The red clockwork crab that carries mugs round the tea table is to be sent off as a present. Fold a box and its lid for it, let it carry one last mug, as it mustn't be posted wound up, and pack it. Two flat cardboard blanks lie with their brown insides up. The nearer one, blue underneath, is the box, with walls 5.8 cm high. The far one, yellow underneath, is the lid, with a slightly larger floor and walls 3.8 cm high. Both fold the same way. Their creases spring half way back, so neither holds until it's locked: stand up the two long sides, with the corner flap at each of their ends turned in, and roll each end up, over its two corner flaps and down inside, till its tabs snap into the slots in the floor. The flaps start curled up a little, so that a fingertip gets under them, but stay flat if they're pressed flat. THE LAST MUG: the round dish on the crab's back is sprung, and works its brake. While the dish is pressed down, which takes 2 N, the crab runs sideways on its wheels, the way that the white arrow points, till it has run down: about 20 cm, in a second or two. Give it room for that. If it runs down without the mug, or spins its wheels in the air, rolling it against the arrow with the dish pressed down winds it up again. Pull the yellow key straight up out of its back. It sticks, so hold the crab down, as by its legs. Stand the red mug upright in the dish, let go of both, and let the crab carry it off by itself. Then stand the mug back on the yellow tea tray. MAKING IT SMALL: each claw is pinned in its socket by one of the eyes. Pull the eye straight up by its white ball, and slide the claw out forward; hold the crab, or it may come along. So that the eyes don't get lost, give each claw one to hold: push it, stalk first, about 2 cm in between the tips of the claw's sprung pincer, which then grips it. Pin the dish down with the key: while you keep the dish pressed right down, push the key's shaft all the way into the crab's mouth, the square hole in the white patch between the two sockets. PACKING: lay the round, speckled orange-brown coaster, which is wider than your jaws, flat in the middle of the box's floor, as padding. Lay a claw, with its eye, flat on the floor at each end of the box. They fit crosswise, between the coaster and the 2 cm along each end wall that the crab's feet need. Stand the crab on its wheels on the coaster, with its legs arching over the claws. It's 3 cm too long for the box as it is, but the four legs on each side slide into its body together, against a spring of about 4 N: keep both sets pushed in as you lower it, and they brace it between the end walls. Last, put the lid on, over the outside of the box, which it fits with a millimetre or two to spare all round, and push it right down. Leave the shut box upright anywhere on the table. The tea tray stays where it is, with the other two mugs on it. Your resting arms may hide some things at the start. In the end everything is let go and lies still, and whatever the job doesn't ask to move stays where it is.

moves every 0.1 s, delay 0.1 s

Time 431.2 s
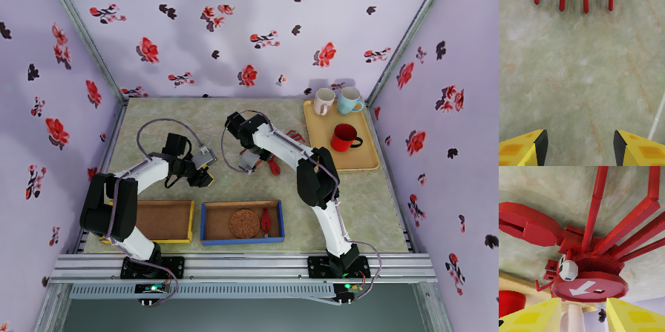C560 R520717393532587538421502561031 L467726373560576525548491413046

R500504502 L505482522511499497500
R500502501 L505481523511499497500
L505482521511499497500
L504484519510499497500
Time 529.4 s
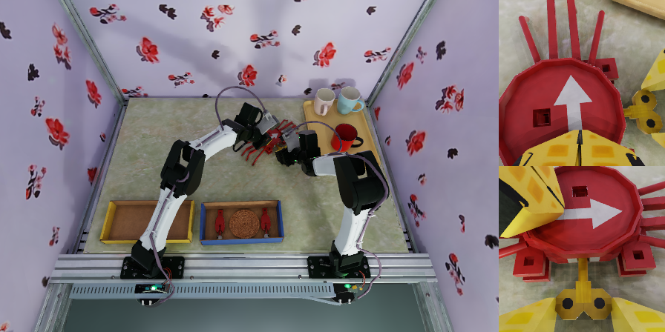C560 R537734405456563564583501556037 L524728415563570533550495413000

R503500497 L501477524507497495500
R503499497 L500477523508497495500
R503499497 L500477522508497495500
R503499497 L500477522508497495500
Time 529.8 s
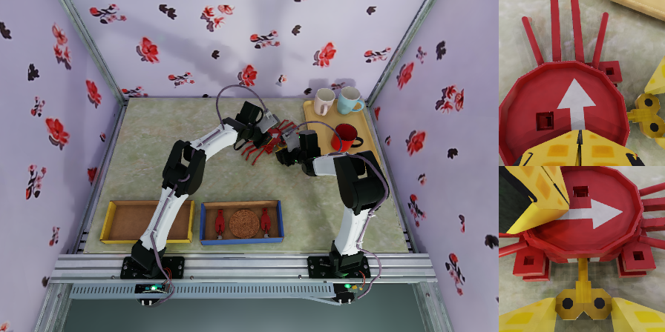C560 R537734405456563564583501556037 L524728416563571532550495413000

R503500497 L500477522508497495500
R503499497 L500477522509497495500
R503500496 L500477523509497495500
R502500496 L500477523509497495500
R502500496 L500477522508497495500
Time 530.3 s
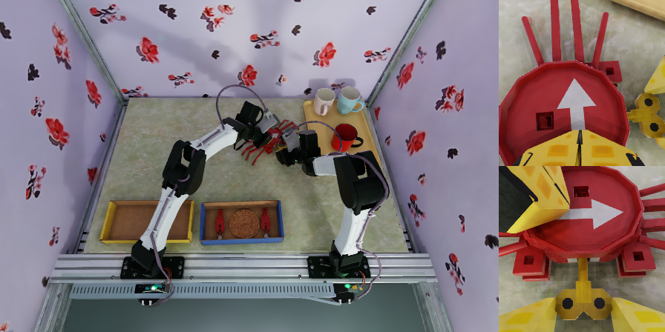C560 R537734405456563564583500556037 L524728416563571532550495414000

R501500496 L500477522508497495500
R502500496 L500477522509497495500
R502500496 L500477523509497495500
R502500496 L500477522509497495500
R500500500500500500490 L500500500500500500500
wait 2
R502500501 L500499502
R501500503 L499499502
R499500504 L499499502
R498500506
R497500507
R496500508
R495500508
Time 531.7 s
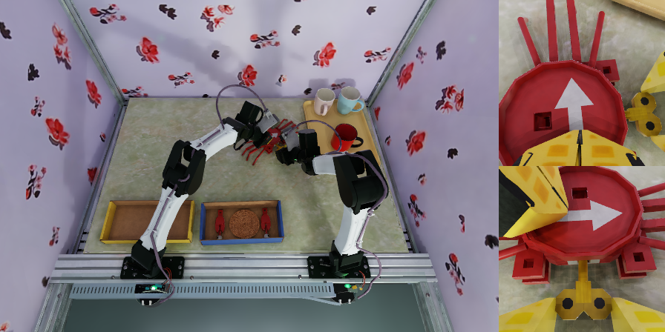C560 R536734406456563564583500556037 L524728417563571532550495414000

R496500506
R497500504
R498500503
R498500503
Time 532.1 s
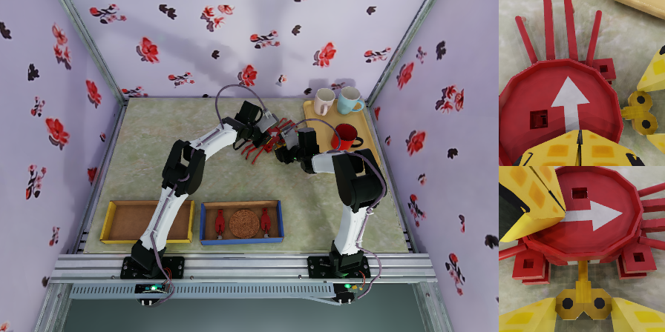C560 R536734407456563564582501557037 L524728417563571533550495414000

R498500502
R499500502
R499500502
R499500502
R499500502
R499500502
R499500502
hold
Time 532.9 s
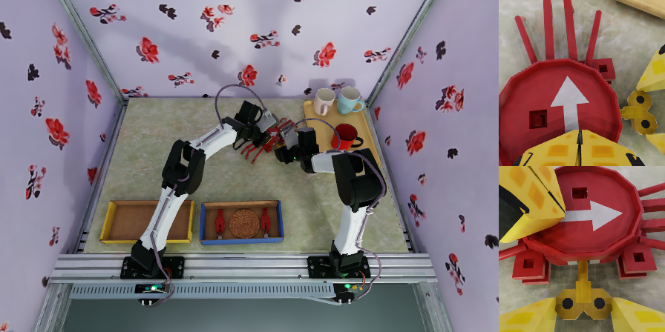C560 R536734407456563564582501557037 L524728417563571533551495414000

hold
L502499499
L502499499
L502499499
